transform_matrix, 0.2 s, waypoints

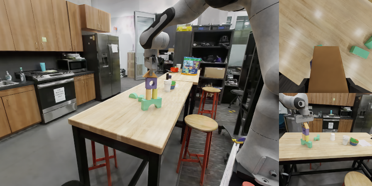R 631 -190 256, 1 0 -100, 77 -64 1, 31. Camera 90 588 405, 60 -74 -29, -77 -63 2
matrix: 0.644 0.765 0.010 0.631 0.765 -0.644 0.003 -0.190 0.009 0.005 -1.000 0.256; gripper: 0.031

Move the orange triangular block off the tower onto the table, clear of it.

matrix: 0.643 0.766 -0.003 0.627 0.766 -0.643 0.002 -0.179 0.000 -0.003 -1.000 0.292; gripper: 0.029
